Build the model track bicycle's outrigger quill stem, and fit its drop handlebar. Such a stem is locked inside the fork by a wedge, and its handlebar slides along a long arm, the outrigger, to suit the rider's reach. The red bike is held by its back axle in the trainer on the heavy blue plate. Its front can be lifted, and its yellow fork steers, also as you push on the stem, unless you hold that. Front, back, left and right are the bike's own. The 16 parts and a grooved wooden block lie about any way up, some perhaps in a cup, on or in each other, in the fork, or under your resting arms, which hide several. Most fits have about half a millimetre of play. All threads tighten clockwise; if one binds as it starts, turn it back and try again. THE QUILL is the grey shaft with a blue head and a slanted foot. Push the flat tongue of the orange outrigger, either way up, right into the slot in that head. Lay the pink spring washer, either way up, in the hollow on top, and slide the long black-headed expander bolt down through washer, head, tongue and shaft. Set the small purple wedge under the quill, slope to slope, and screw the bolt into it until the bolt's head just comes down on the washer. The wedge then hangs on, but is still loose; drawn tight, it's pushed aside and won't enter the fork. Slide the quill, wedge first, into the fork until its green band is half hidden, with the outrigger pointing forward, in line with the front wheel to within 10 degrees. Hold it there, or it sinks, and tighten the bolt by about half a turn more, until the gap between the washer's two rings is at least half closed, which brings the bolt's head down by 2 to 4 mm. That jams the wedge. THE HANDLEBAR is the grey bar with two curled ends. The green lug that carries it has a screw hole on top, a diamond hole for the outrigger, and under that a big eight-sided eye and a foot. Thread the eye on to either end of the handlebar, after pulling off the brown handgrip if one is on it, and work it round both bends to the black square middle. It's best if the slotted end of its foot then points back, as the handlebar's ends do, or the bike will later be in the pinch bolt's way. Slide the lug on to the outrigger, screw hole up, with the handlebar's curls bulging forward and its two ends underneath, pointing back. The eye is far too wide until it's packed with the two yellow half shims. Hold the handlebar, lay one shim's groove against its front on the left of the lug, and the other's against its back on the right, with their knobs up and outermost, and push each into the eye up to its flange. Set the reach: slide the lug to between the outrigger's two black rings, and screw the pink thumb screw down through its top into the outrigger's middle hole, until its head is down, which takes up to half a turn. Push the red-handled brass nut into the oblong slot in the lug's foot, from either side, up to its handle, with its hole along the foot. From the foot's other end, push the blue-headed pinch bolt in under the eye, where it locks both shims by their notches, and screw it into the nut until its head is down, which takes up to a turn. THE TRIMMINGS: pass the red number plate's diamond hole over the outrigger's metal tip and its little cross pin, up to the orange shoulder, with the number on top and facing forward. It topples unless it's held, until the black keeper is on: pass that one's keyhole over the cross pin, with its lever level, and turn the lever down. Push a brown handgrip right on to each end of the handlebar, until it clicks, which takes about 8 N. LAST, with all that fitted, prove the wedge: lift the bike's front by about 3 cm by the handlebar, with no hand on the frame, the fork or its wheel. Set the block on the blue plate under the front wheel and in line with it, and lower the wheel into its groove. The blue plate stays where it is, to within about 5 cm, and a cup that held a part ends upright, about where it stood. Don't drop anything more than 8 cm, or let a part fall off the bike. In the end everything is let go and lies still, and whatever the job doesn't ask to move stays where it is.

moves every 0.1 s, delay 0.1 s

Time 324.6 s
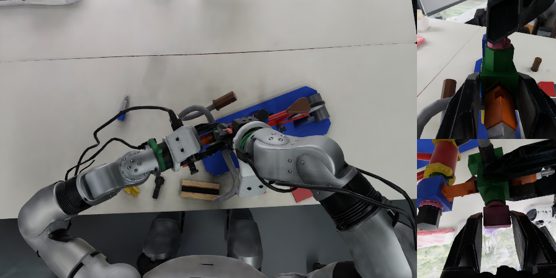C582 R510650278469587538406475479023e554605231 L509660276589525539540501408026e430652236

R502500501497513499490
R503500501496514499490
R503500502496514499490
R503500502496513500490
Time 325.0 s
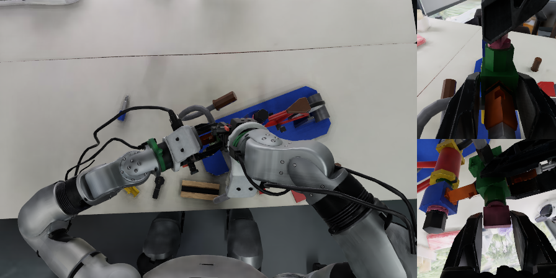C582 R510650278476589539403476493023e553604230 L509660276589525539540501408026e430652236

R503500502497513500490
R503501502497514500490
R503501502497514499490
R503500502496514499490
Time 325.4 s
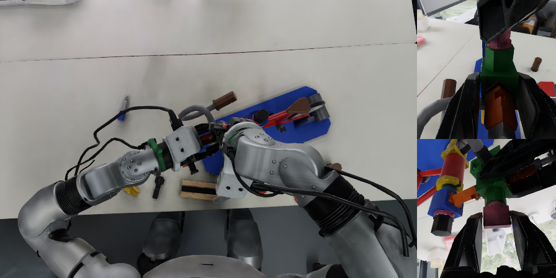C582 R510650277483591539403478507023e550602230 L509660276589525539540501408026e430652236

R503500502496514500490e497501504
R503500502496515500490e498502504
R500500500500500500490
R500500500500500500490
